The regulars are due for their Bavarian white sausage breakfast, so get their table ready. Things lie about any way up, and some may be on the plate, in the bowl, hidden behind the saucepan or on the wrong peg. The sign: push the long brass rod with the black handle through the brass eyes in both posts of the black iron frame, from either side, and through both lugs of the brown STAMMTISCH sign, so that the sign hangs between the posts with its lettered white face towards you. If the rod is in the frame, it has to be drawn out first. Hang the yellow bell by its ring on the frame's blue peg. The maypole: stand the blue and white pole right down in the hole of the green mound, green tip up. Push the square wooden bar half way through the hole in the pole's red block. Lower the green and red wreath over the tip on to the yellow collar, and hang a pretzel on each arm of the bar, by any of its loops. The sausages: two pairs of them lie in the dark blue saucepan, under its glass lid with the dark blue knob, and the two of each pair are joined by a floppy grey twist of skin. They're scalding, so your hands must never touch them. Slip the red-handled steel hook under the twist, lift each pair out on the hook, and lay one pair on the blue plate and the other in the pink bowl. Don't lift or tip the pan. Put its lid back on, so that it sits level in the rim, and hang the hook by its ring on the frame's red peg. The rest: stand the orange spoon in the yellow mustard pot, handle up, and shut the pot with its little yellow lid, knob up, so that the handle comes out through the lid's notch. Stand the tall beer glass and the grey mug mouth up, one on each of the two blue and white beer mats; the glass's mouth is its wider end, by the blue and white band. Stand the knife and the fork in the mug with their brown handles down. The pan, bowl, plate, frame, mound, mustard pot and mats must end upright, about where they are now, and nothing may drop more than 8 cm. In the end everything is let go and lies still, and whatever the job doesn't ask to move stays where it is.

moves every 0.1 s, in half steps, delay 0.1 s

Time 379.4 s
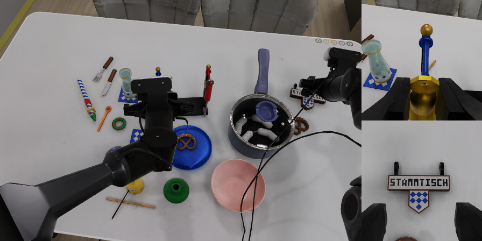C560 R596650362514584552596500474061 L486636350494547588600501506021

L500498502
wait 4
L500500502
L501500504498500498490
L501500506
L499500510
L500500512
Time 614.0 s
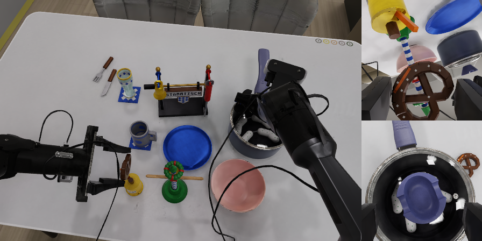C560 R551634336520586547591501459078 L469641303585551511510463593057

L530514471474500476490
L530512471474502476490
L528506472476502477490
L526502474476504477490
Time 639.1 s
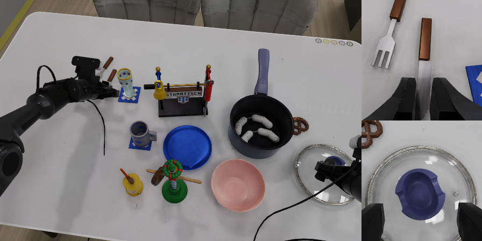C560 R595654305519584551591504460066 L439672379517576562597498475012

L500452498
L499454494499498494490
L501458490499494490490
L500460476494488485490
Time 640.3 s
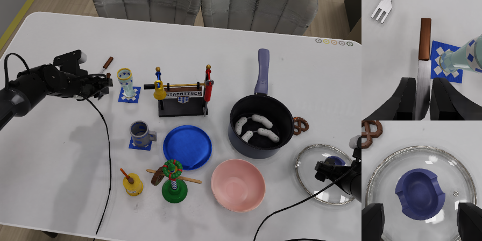C560 R595654305519584551591504460066 L443656364527583548594467503012

L516462455469468466490
L518462455467468468490
L520460455467466468490
R488486504502498500500 L524460454467466470490
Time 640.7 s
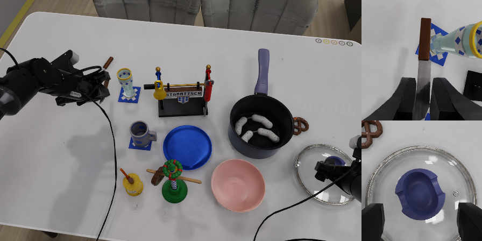C560 R595654305519584551591504460066 L446650357533585540586455525012

R477470507502496500500 L528460453467466470490
R454462519504490497500 L532462455468468472490
R436460530504486497500 L536466454468470472490
R446466530504488497500 L533474463472478478490
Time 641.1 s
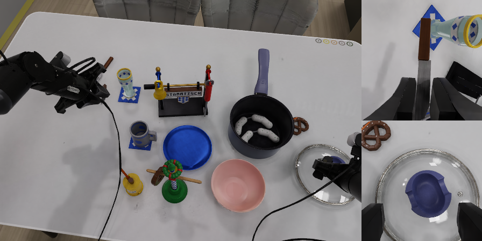C560 R591651306518583552592504462066 L449644351537586535572450548012

R442470535504490499500 L533480465475480481490
R437472538504488499500 L533482465475480481490
R428470543506486499500 L535480461473478482490
R448478532504490499500 L528486468478486485490
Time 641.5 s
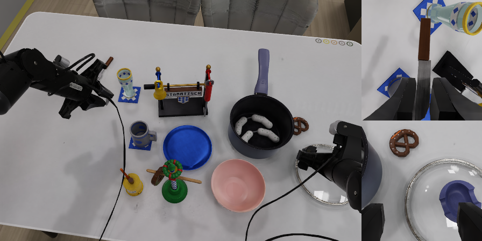C560 R581646312515582556595504468066 L453640347540586531560449562012

R448480532504490497492 L528488468478486485490
R440482535504490497492 L532486467477484483490
R427480541506486497500 L537484462473480482490
R446486532504490497500 L530488467478486485490
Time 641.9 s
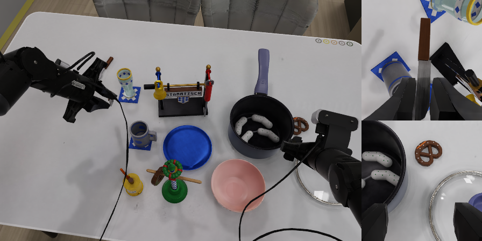C560 R572642317513580559597504474059 L456637344542586529550451572012

R444488532504490497494 L530490467478486485490
R438488535504488497494 L532486467478482485490
R425486541506486497500 L537484462475478483490
R444490531504490497500 L530492467478484487490
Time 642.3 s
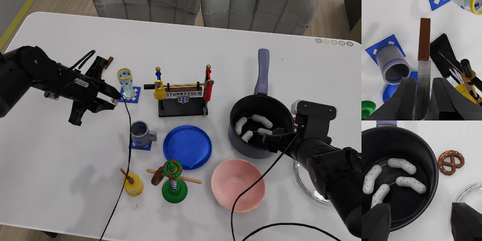C560 R562640322510578562598504480053 L460634342545585528539453579012

R444488531505490495494 L531496465476484487490
R438486533505488495494 L533498465476482485490
R427482539507486495500 L539496462473478484490
R444486531505490495500 L530500467478484487490
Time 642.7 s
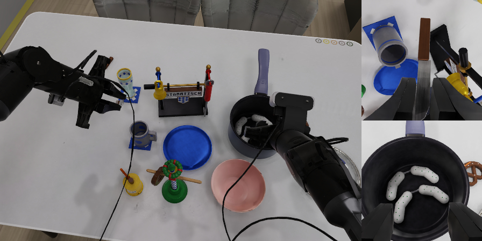C560 R552638327507576565599503486048 L464631339547584528527456586012

R444488529506490497494 L532500471478484487490
R436490532506490497494 L534502471478482485490
R425488537507488495500 L540500470475478483490
R443490527507490495500 L531502475480484487490
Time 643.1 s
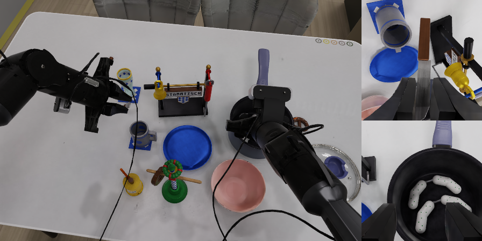C560 R543638332504574567600503491042 L468629336548583527518460590012

R443488527507490495500 L529504478482484487490
R436486530508490497500 L529506478482484487490
R428484535510488497500 L531506477482482485490
R432482532509488495500 L529508478482484487490
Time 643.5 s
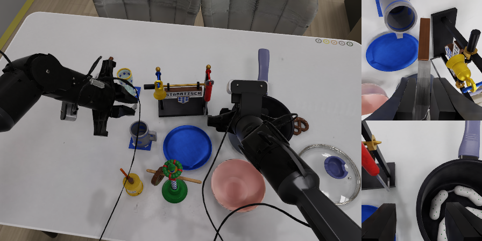C560 R531638337500572569600502498042 L473628333551582528506464593012

R446482528509490495500 L523508480482488488490
R457480526509492495500 L520510483484492490490
R469480521508496497500 L516512486487494492490
R477478520508496497500 L510520488489496494490
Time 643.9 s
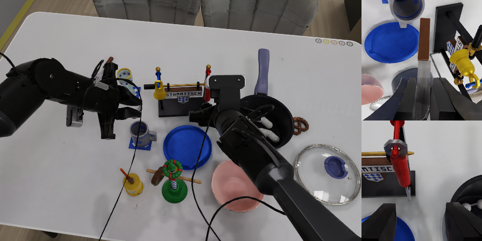C560 R522638341497570572600501503042 L475627332552580529498467595012

R481478519508498497500 L507524491489498496490
R484476516508498497500 L505528493489498496490
R486476516508498497500 L503528493490500498490
R488476514508498497500 L503528493490500498490
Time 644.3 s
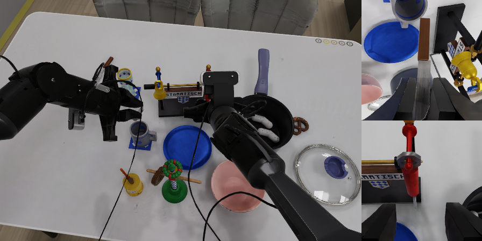C560 R519638344496568573600501504042 L476629332553580529496468595012

R490476512506498497500 L501530494490500498490
R490474512506498497500 L501534494490500498490
R493474509506498497500 L503530493490500498490
R495476505506498497500 L503526493490500498490
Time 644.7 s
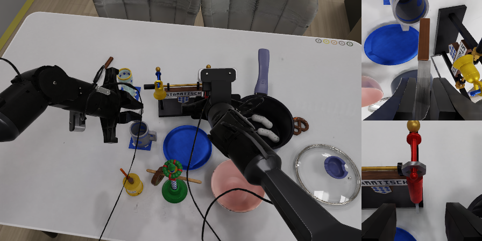C560 R518637346496567574600502504042 L476630332553580529497467594012

R496478501506498497500 L503522493490500498490
R496480501504498497500 L503522493490500498490
R496480501504498497500 L505520493488500498490
R496478501505496495500 L505520493488500498490
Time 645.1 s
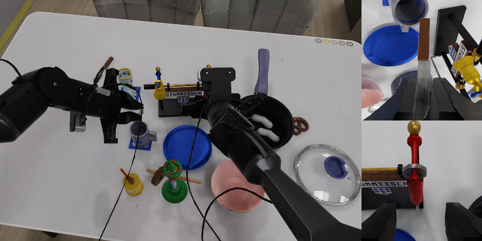C560 R518637346496567574600501504042 L476631332553580530497467594012

R496480501 L503518493490500498490
R498484500 L501510494492500499490
R500486502 L499504496
R502488502 L497502496
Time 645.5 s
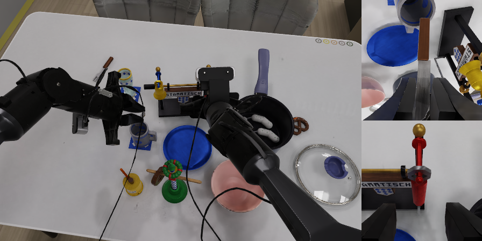C560 R517636346496567574600500505042 L476633331553580526497471596012

R500490500 L498500500
R500494500
hold
hold
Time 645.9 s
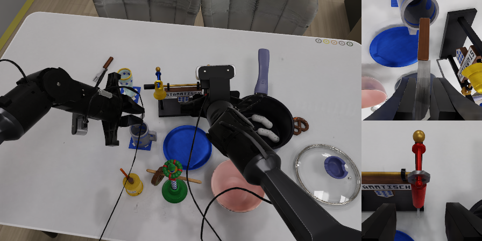C560 R518635347496566575600500505042 L476634331553581525497472596012

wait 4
L500504502
L499508506500498500490
L495528509
L493548509
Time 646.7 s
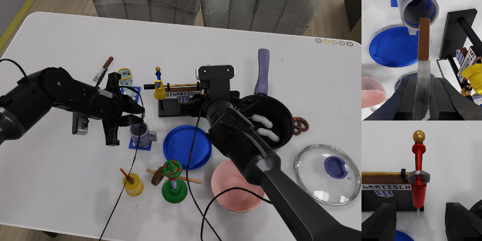C560 R518635347496566575600500506042 L476634331553581525496473596012

L493560507500498500490
L495562505
L496552503
L498534500
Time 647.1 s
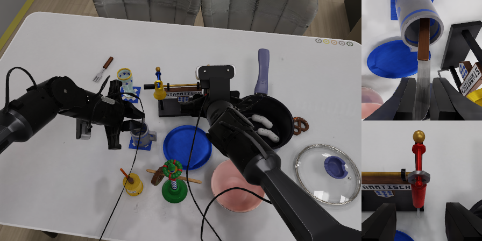C560 R518635347496566575600500506042 L475643332553581525495473596012

L498528498
L500526498
L499528496
L497526496498502500490
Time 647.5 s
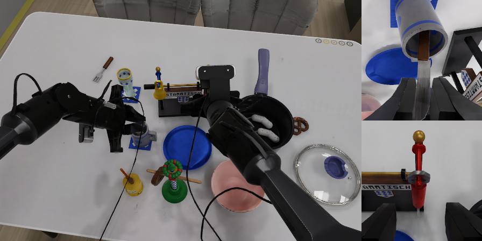C560 R518635347496566575600500506042 L475647332553581526495473596012

L499524496
L499520494
L498518498
L498518500502500500490
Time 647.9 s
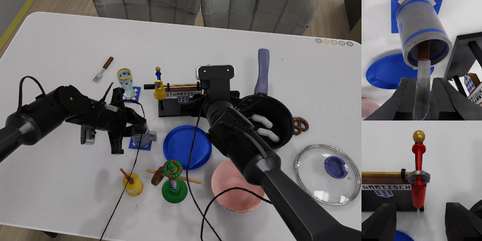C560 R518635347496566575600500506042 L475650333553581525496473596012

L498516500
L498510498
L497506496
L497506494
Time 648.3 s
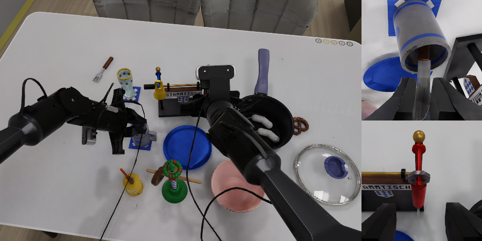C560 R518635347496566575600500506042 L475651333554580526496472596012

L499506494
L499506494
L499504494
L499502496
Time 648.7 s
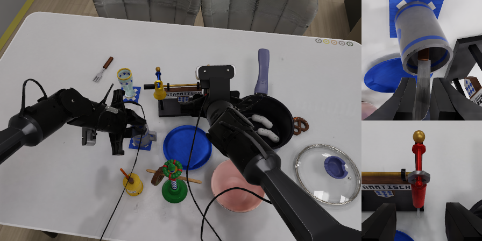C560 R518635347496566575600500506042 L475652333554581525495473596012

hold
hold
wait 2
R498510514 L500498500500500500514
R496520531 L500498500500500500514
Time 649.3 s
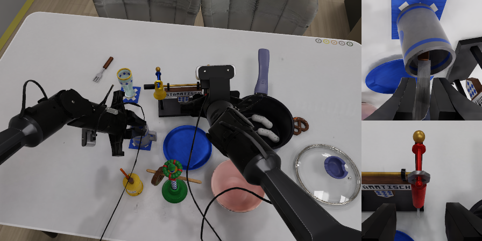C560 R517634347496566575600500506042 L475652333553581525496473596013

R494532541500500502500 L500498500500500500510
R494542543
R499536535 L491486495
R500524524 L484476490
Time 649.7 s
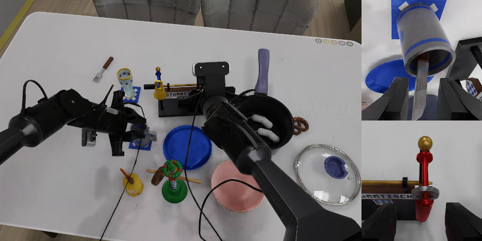C560 R516638352496566575600499506042 L475652333553581525496473596025

R500512514 L484478490
R499506508 L482482488
R499504506 L484486488
R501504506 L484488488
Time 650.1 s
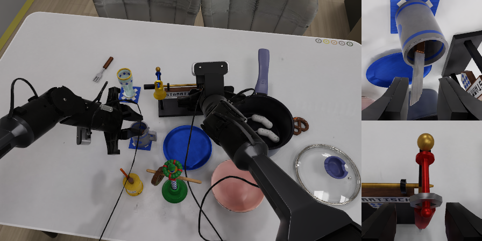C560 R516640354496566575600499506042 L473648332554580527495471596025

R501504506 L484490488
R501504506 L484492490
R501502504 L486492490
L486492490
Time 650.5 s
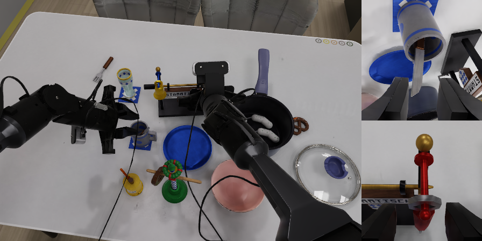C560 R516641354496566575600500506042 L471645331554580527495471596025

L489496492
L491500493
L495504495
R500500500500498500460 L495506497
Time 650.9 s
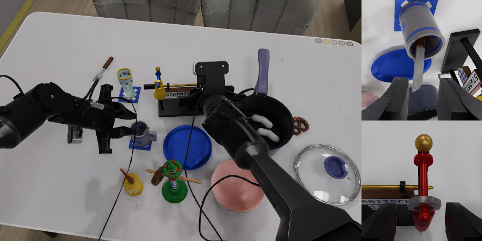C560 R516641355495566575600500506042 L470643331554580527495471596025

R500500500500498500460 L495506497
R500500500500500500475 L495506497
R498502498500500500486 L497504496
R496500499500500500487 L498504498
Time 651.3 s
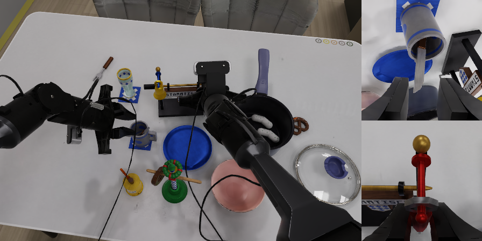C560 R517641355495566575600500506015 L470643330554580526496472596025

R496500499500500500487
hold
hold
hold
hold
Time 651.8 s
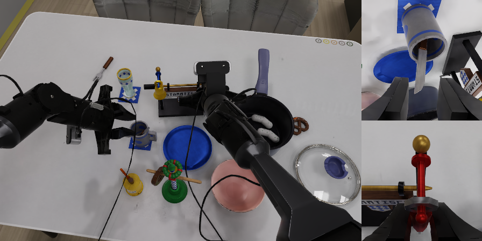C560 R517641355495566575600501506015 L470644330554580526496472596025

R500496498
R499492496
R500492498
R500494498
R500494498
R502494498
R502494498
R502494498
R502494498
R502494498
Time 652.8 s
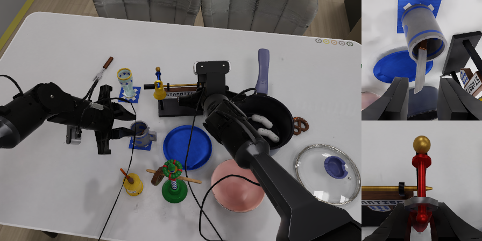C560 R517641355495566575600501506015 L470644330554580525496473596025

R500496498
R500496498
R500496500
R500496500
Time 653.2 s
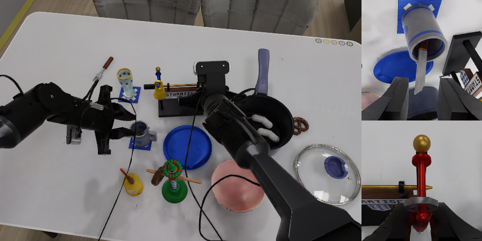C560 R516640355495566575600501506015 L470644330554581525496473596025

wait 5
R500500498
R500498498
hold
hold
hold
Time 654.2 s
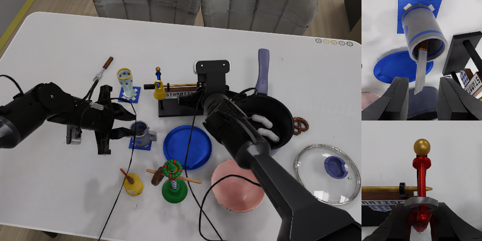C560 R516640355495566575600501506015 L470644330554581525496473596025

hold
R501504494
R502504488
R502504486
R502504486
R500504486
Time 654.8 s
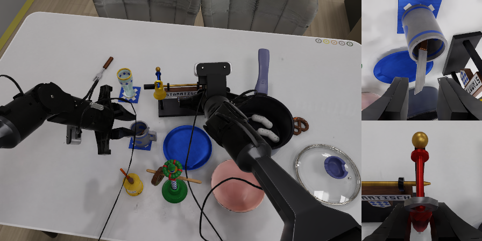C560 R517640353496566575600500505015 L470644330554581525496473596025

R498504486498498500490
R496502488
R496500488500498502490
R497502492
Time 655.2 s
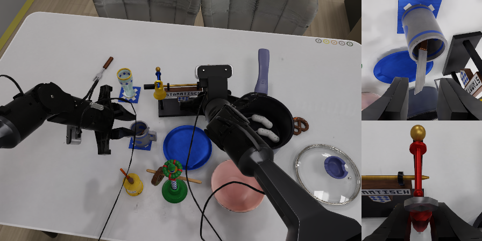C560 R517639350496566575600500505015 L470644330554581525496473596025

R497504496
R496504501
R496504501
R496506501
R496506501
R496504501
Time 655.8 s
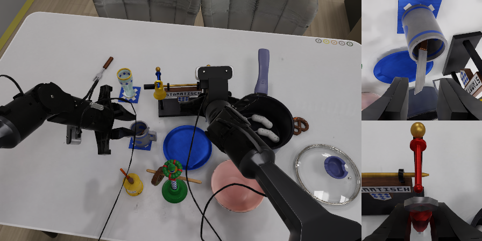C560 R517639350496566575600501505015 L470644330554581525496473596025

R498504500
hold
hold
hold
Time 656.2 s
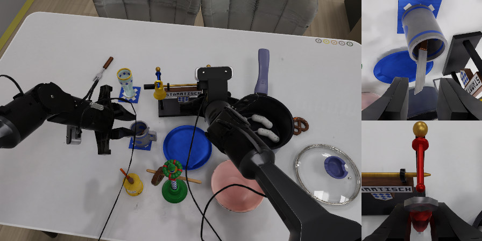C560 R517639350495566575600501506015 L470644330554581525496473596025

hold
R500504488
R502506473
R512490458499500496490
R521470450499498492490
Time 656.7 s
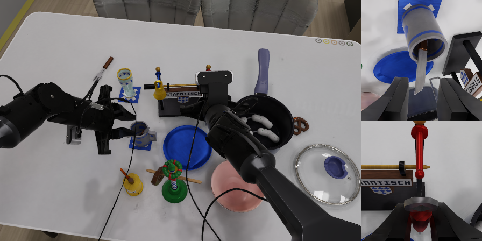C560 R517641347495567574600500506015 L470644330554581525496473596025

R521448450495496493490
R521438452489494492490
R522450444479492493490
R522466440473490494490
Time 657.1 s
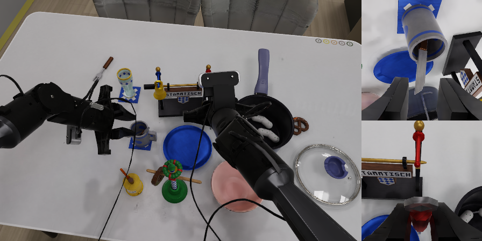C560 R519631339494568573600498510015 L470644330554581525496473596025

R519478453475490496490
R520480457473488498490
R520476459470486500490
R519482467474488500490
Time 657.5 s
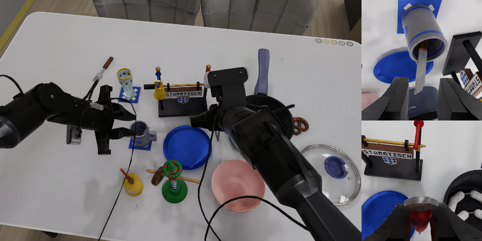C560 R522625331491577563599498516015 L470644330554581525496473596025

R515492476480490501490
R512504482484492500490
R508508487486494502490
R506510489488494502490
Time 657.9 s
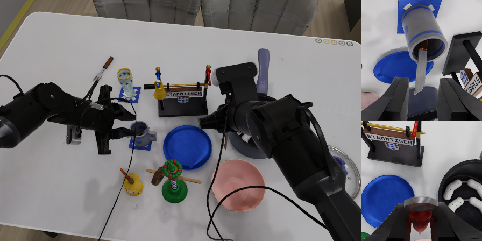C560 R524623327488583554598499522015 L470644330554581525496473596025

R507510491488496502490
R503510493490496503490
R501508496492498503490
R498508498494500503490
